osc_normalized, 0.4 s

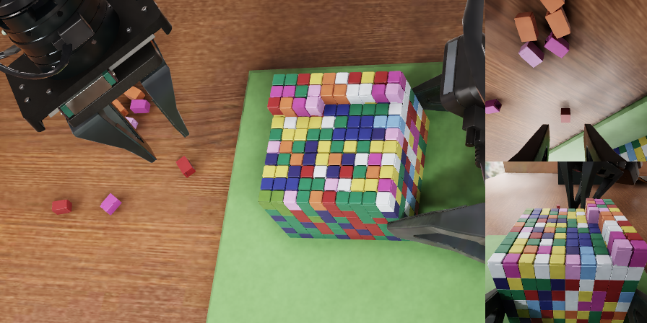R 326 10 28, -2 99 -14, 100 2 0, 81. L 344 185 34, -21 -20 -96, 67 -75 1, 25. Camera 25 -203 698, 37 41 -83, 18 -91 -37

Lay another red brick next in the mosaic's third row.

[0.000, 0.000, 0.000, 0.000, 0.000, 0.000, -0.65, 0.007, -0.002, -0.056, 0.000, 0.000, 0.000, 0.49]
